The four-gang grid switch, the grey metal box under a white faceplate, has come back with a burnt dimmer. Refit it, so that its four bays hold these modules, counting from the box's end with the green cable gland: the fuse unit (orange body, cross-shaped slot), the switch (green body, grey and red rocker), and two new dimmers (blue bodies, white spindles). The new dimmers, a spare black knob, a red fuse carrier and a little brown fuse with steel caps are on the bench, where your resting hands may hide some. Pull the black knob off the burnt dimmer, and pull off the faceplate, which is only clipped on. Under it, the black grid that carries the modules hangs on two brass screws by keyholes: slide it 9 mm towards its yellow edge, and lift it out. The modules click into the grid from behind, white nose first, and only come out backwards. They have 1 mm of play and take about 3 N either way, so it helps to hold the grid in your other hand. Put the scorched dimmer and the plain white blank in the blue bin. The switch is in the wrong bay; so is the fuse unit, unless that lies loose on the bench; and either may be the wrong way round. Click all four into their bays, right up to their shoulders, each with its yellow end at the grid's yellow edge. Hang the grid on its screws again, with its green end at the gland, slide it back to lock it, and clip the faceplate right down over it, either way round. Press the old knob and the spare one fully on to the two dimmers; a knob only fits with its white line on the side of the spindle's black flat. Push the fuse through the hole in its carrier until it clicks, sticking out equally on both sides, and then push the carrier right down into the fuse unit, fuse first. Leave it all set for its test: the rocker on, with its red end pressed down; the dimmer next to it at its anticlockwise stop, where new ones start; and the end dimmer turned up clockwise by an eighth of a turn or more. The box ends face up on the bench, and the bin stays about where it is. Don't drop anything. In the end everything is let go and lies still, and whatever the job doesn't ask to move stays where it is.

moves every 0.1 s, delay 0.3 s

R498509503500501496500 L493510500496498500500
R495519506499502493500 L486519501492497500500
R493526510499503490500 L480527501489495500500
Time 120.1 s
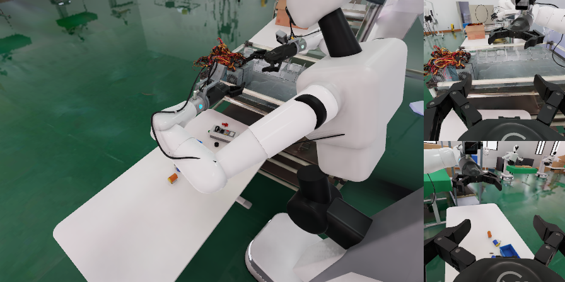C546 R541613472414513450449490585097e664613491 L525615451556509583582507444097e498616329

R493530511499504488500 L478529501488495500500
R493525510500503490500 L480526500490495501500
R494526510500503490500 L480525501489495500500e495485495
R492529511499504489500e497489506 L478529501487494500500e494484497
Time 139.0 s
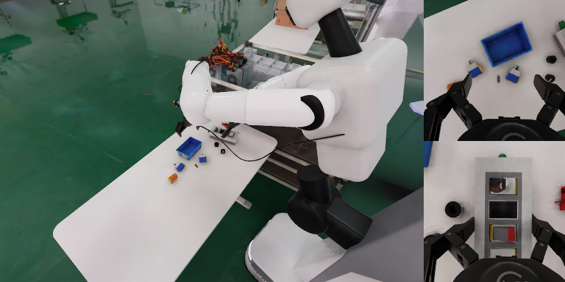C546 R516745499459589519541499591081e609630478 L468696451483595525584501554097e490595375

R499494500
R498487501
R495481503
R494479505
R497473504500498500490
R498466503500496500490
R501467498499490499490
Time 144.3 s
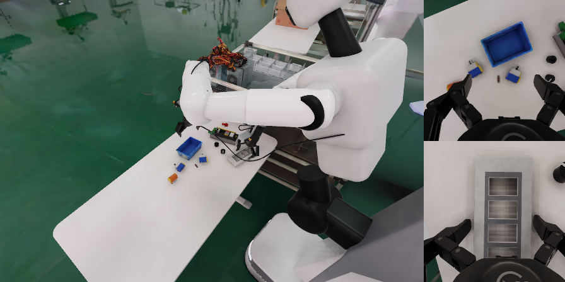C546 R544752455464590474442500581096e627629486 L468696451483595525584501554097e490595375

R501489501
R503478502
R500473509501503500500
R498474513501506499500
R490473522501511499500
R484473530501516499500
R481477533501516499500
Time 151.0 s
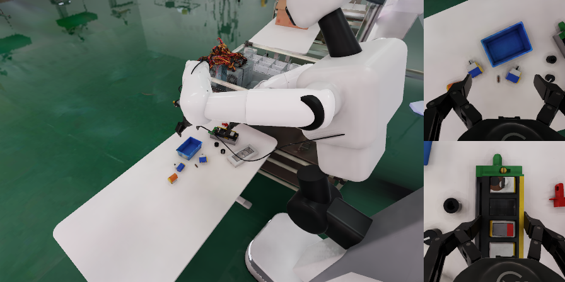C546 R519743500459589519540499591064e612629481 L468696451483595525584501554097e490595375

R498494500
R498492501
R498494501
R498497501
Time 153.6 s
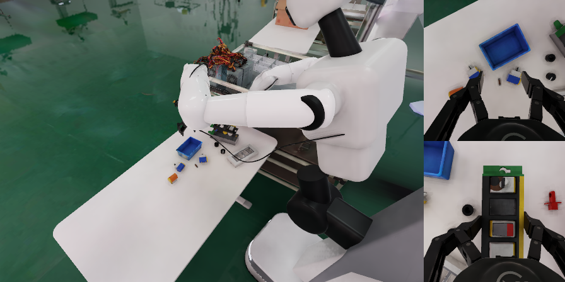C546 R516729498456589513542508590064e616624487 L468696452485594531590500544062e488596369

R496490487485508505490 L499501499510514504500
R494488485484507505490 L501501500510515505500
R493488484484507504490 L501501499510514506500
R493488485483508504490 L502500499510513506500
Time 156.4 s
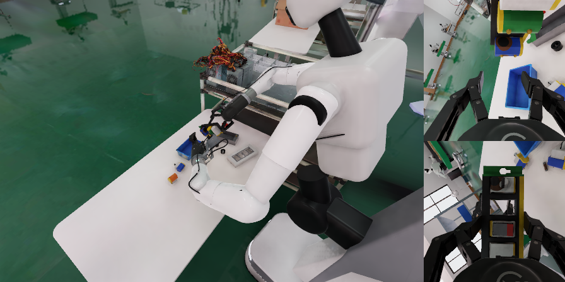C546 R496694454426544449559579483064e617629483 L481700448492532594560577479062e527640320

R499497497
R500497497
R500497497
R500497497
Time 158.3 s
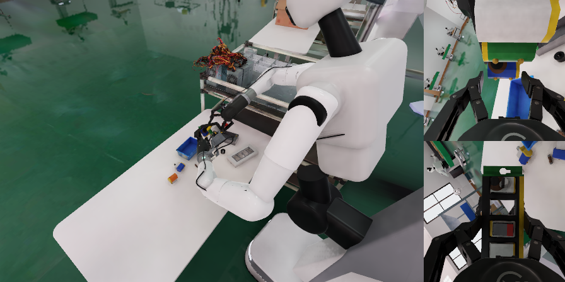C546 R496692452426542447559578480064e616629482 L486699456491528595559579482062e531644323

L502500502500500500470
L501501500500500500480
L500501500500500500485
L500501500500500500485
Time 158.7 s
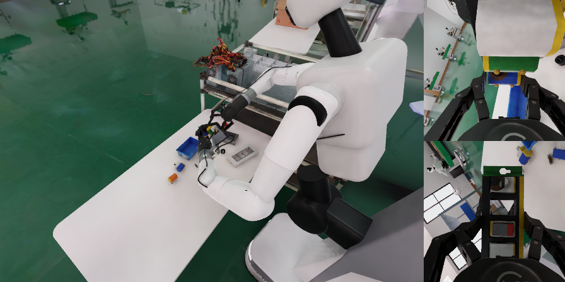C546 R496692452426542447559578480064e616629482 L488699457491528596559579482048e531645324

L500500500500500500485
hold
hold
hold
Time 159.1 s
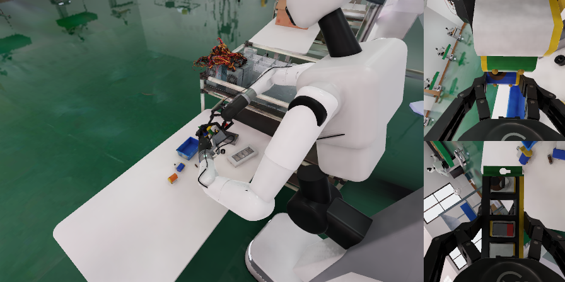C546 R496692452426542447559578480064e616629482 L488699458491528596559579483048e532645324

hold
L497501495
L494502490
L491503486
R500501502 L488504484
L485505478
L481503473
L483500478
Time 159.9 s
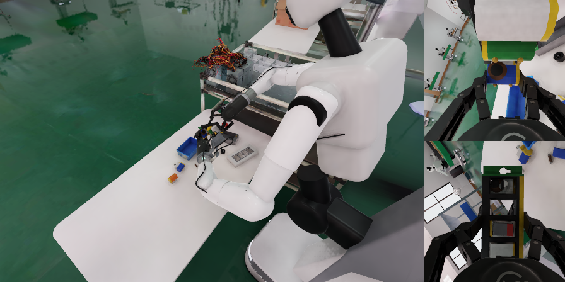C546 R496692452427542447559578480064e616629482 L486700454491528596559579482048e531644323

R504497503 L485502487496501506490
R507495504 L485505490492503511490
R509494505 L484508497488504513490
R510494505 L487511506486504514490
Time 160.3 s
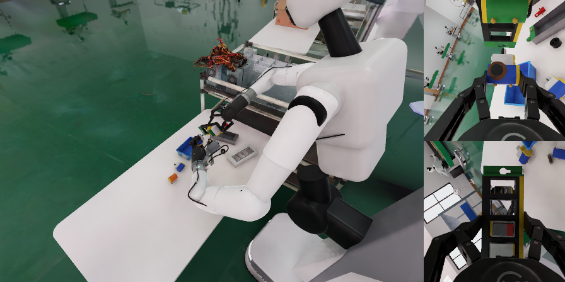C546 R496692452426542447559578480064e617629483 L480702445491529595558579481048e528642322

R511493505 L487508517487505515490
R511493505e515494509 L487510520487506515490
R511493505e515494509 L487509525487507515490
R510493508 L487510528487508515490
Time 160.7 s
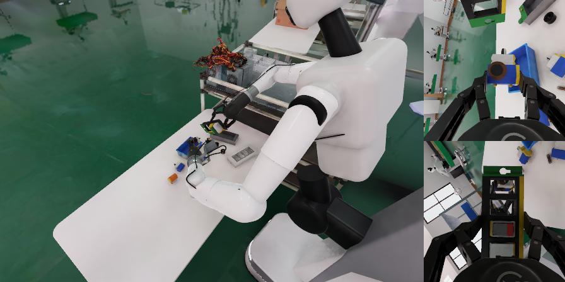C546 R499688454426542447559578480064e621628485 L474707446489546588541583462048e521637321

R510493507501500500490 L488510530487509515490
R511493505 L489512531486509515490e469484540
R511493505 L491513533486510514490e477490547
R510494505 L494512531488510513490
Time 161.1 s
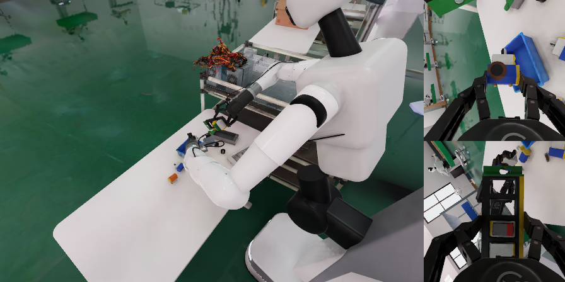C546 R503685457426542447559578480064e626626488 L470713456488560579522579443048e510632331

R506496503 L496509519492506508490
R505496503 L499510514493506506490
R505495503501500501490 L497512512492506505490
R505495503 L499509514493505505490
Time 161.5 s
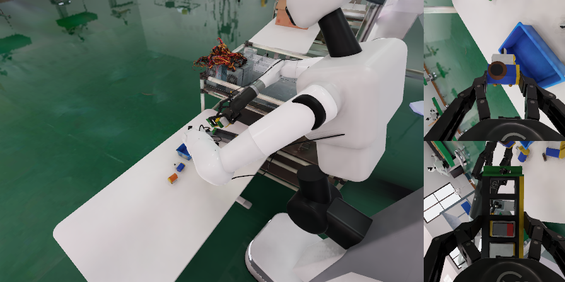C546 R507683459426542447559578480064e630625489 L468718467486570570502571429048e502628347

R505497503 L499507511495504504490
R503498502 L500505506497503502490
R502498501 L499504504497502502490
R502498500 L499505504497503502490
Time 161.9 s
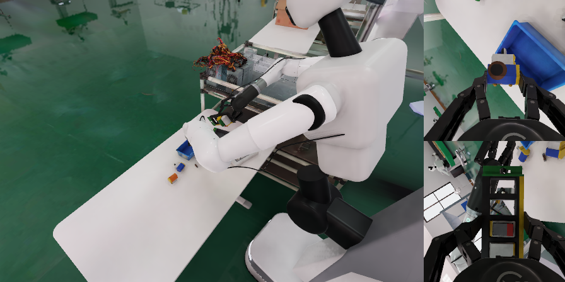C546 R509681459426542447558579481064e632624490 L466722471486576564493564423048e501628356

R503498501 L500505505497503502490
R503498501 L500505504497502502490
R503498501 L500505505497503503490
R502498501 L499505504497503502490
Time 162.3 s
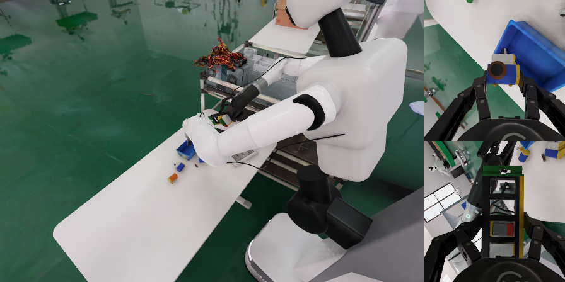C546 R510681460426542448558579481064e633624490 L466725472486578560488559420048e501627362

R501498500 L499502503
L501499503
hold
hold
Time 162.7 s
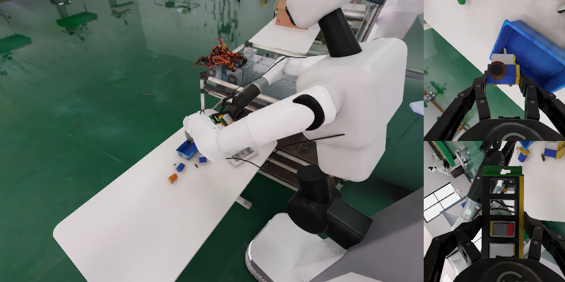C546 R510680461426542448559579481064e634623491 L465727473485580558484556419048e502627366

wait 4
L500510501
L500518500
L501521499
L501517500
L501509501
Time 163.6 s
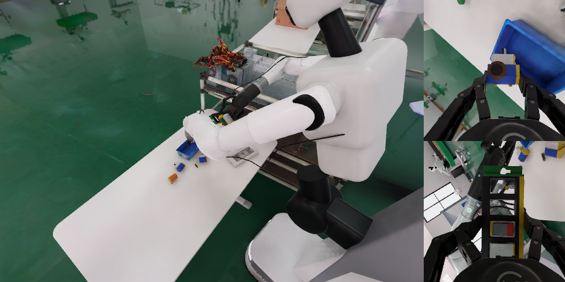C546 R510680460426542448558579481064e634623491 L465729474485580558483556419048e502627367

L501508500
L500509499
L501510499
L501509499
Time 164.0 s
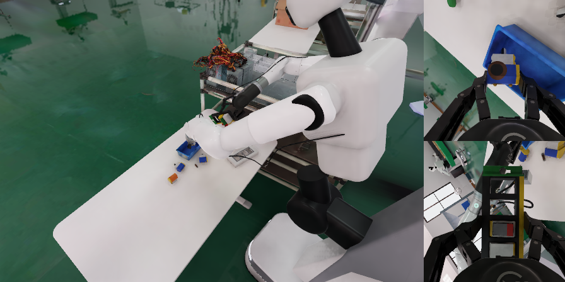C546 R510680460426542448558579481064e634623491 L465735474486580558483556419048e504629370

L501508500
L501509499
L501506499
L500504499
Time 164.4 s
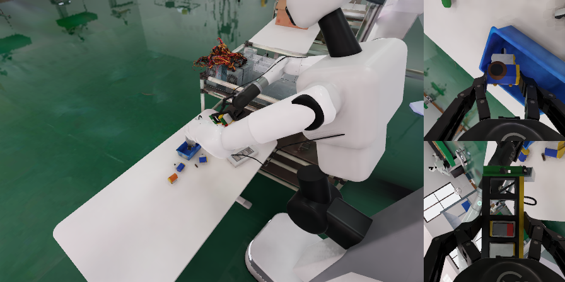C546 R510680460426542448558579481064e634623491 L465738474486580558483556419048e506630372

L500502499
hold
hold
L499501498
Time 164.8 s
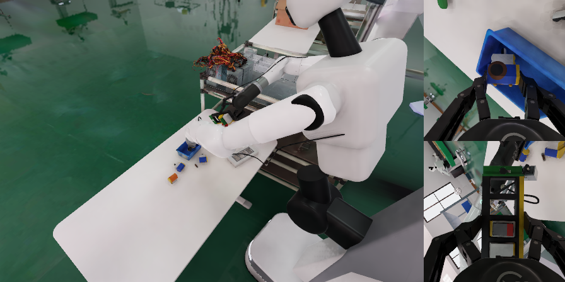C546 R510680460426542448558579481064e634623491 L466740474486580558483556419048e507631373

L499501498
hold
L499500499500499500514
L499500500500499500511
L500500500499501501508
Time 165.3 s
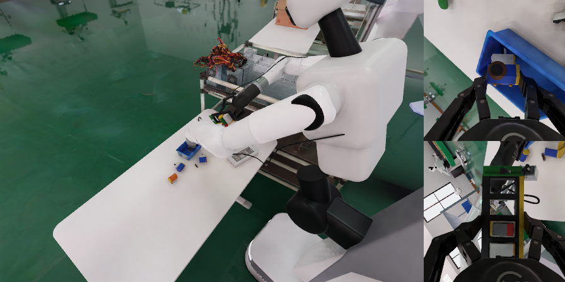C546 R510680460426542448558579481064e634623491 L466740474486580558484556419048e507631373

hold
hold
L501499502
hold
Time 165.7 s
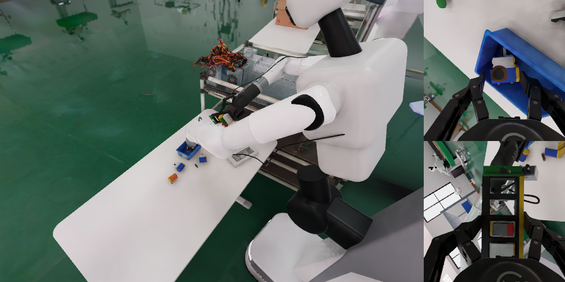C546 R510680460426542448558579481064e634623491 L465740473485581557484555418057e507631372

hold
hold
hold
hold
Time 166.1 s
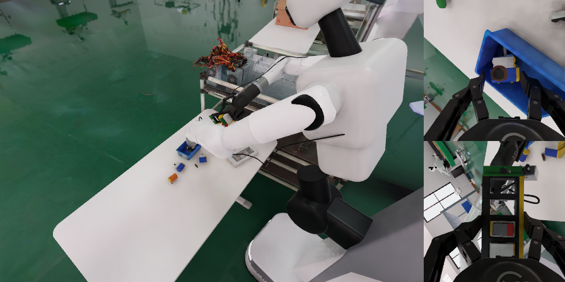C546 R510680460426542448558579481064e634623491 L465740473485581557484555418057e507631373

hold
L500491500
L500481500
L495476496
L494478492498502503500
L491481480495505507507
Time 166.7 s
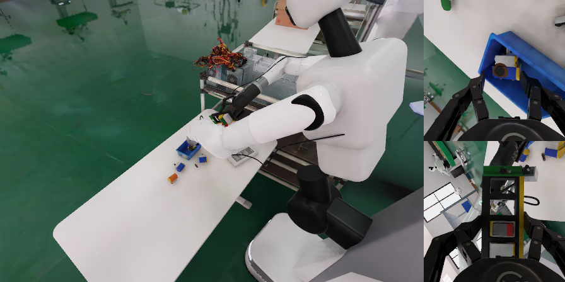C546 R510680460426542448558579481064e634623491 L467737474486581558484556418057e506630371

L488482470493508510507
L488491473494506507500
L489494473494504505500
L490494468494505506500
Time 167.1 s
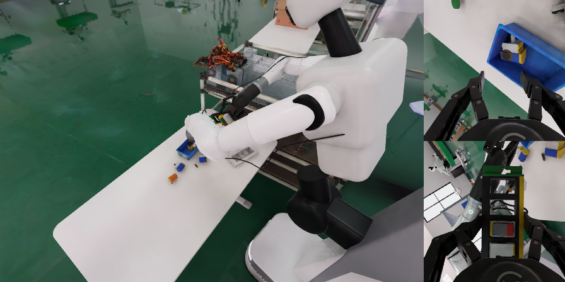C546 R510680460426542448558579481064e634623491 L466728471484582555477552417061e501626365

L487494464494505507500
L487497462494505506500
L489500462494505505500
L488501462494505505500
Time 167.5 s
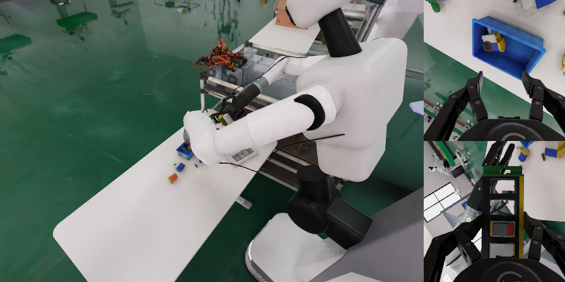C546 R510680460426542448558579481064e634623491 L461724458480585549464541416064e497622357

L489502462494505505500
L489503461494505505500
L490504461494505505500
L489506462494505504500
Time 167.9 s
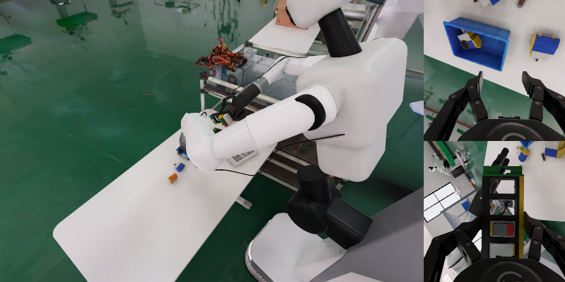C546 R510680460426542448558579481064e634623491 L458723446478586545456532416064e495619349

L488507462494505505500
L489507464494504504500
L490509466493506504500
L491509471494505504500
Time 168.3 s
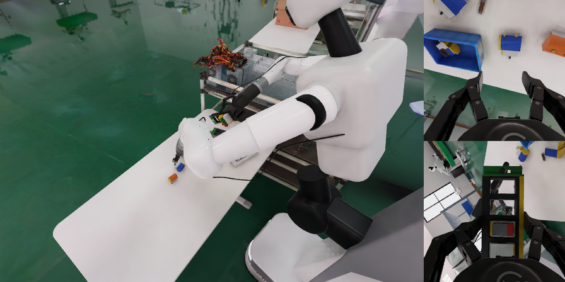C546 R510680460426542448558579481064e634623491 L453724432475588540447522418064e494616342

L492508475495503504500
L494508479496503503500
L495506485497503502500
L495506487497502502500
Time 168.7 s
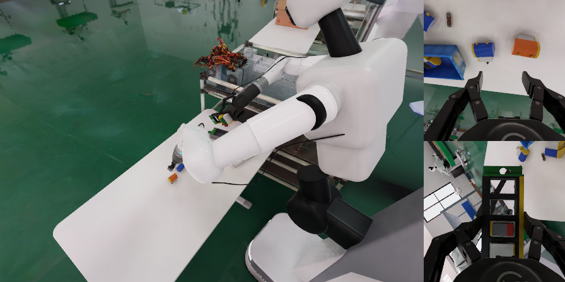C546 R510680460426542448558579481064e634623491 L450727420472590534440512421064e494614337

L497507489497502502500
L497507490497502501500
L497507492497502501500
L498506494498502501500
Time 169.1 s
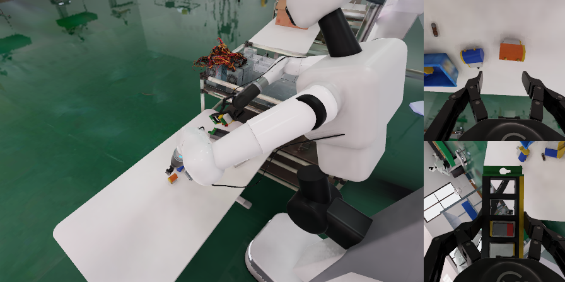C546 R510680460426542448558579481064e634623491 L448730414470590531435505424064e495614336

L498505495498503502500
L497505493498502501500
L499504495
L500502498
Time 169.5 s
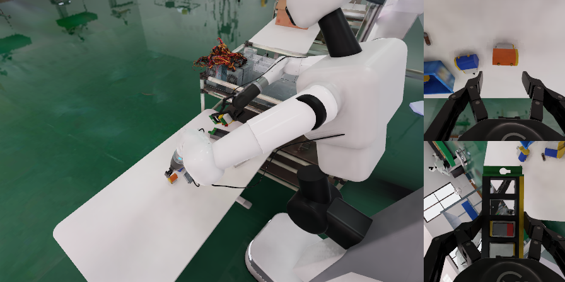C546 R510680460426542448558579481064e634623491 L447732412470591530433501426064e495614336

hold
hold
hold
L498508502
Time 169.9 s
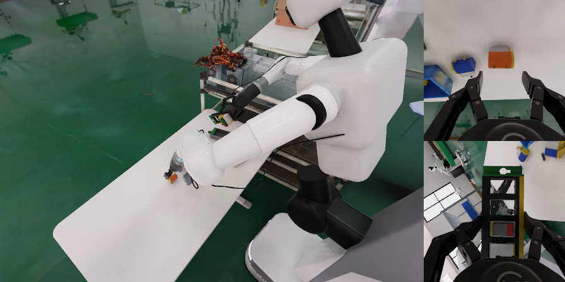C546 R510680460426542448558579481064e634623491 L446733411470591529432500427064e495614336

L497515504
L501512503
L502510501
L500511500
L501508499
L502507500
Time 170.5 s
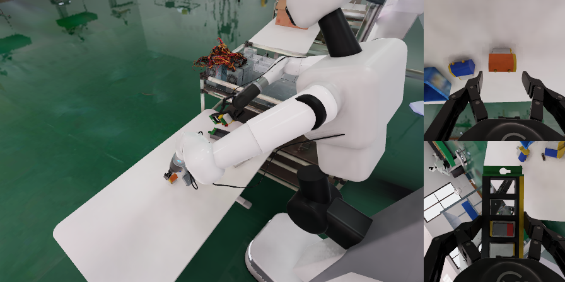C546 R510680460426542448558579481064e634623491 L445736412470591529432501427064e495616338

L500508500
L501509500
L501508500
L501508500
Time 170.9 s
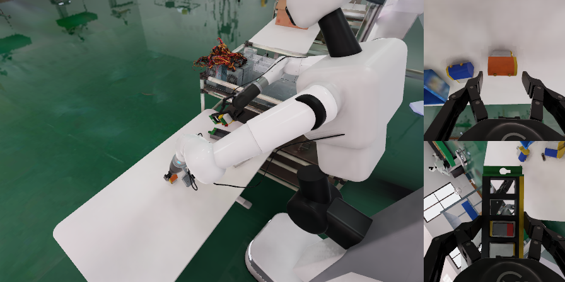C546 R510680460426542448558579481064e634623491 L445739413470591529432501427064e496618340

L501509499
L501507499
L502504499500500500468
L501501499500500500468
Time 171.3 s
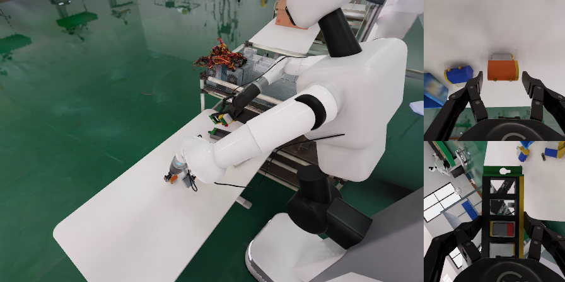C546 R510680460426542448558579481064e634623491 L444742413469591529432500427064e497619341

L501501499499500500478
L501501499500500500485
L501501500500500500485
L500500499500500500485
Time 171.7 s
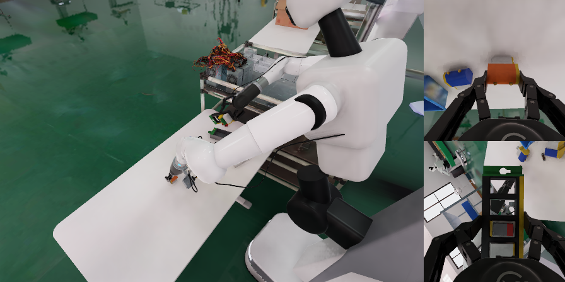C546 R510680460426542448558579481064e634623491 L445743413469591529432500427048e497620341

hold
hold
hold
hold
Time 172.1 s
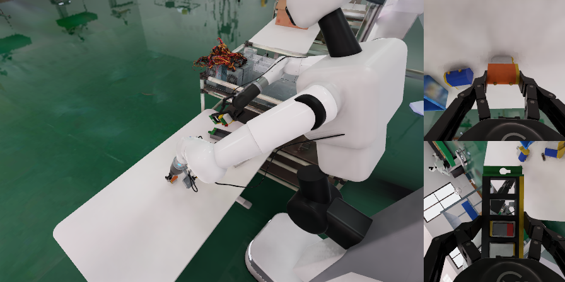C546 R510680460426542448558579481064e634623491 L445743413470591529432500427048e497619341

L500491499
L500482499
R500500499 L497476502502499500490
R499499498 L497476503503499499490
R497498495498501502490 L501475504507496495490
R496496493497502503490 L504472507512493492490
R495495490496503503490 L506467508514492490490
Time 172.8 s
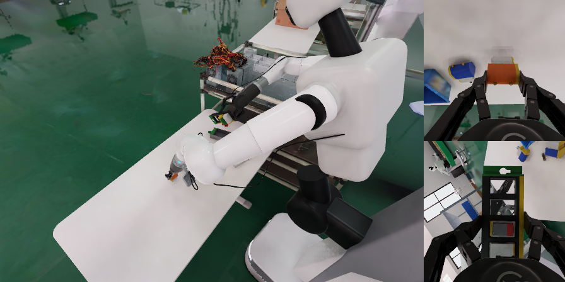C546 R510679460426542448558579481064e634624490 L446736412471591530432502426048e496616337

R493493490496503504490 L509466508514492489490
R494495491496502504490 L510464509514492489490
R494494490496502504490 L511464510513493488490
R495495492497502503490 L507476506508495492490
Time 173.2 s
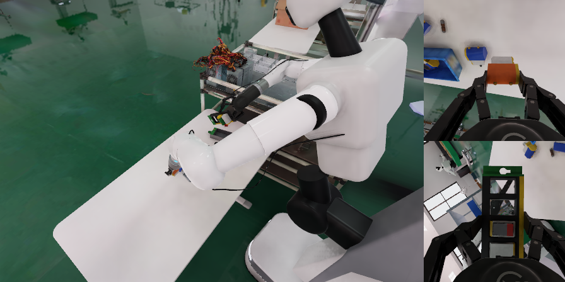C546 R508678458423537448554581477064e636626488 L449726414479589541440521423048e495610329

R496496492498501503490 L506477506508494492490
R494494492497502503490 L512471508510495490490
R495494492497502502490 L507475507508495491490
R495495492497501503490 L508476507507495491490
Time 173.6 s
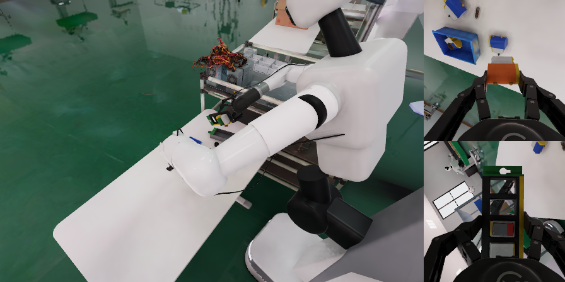C546 R506676455420531449549582472064e638630485 L454713418488583554451542424048e496605321

R494494492497502504490 L513471509509495489490
R496496491497501502490 L509475507507495491490
R496495491497501503490 L510476507507495490490
R494494492496502504490 L514471511508496488490
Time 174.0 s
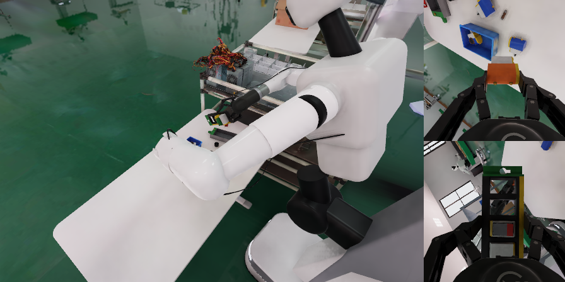C546 R504674452417526451545583467064e639633483 L460702421496577563464558427048e497603318

R496496492496501502490 L509476508507496491490
R495496492497501502490 L510476509507497490490
R494493492497502504490 L514473511508496487490
R496495491497501503490 L510477511506497490490
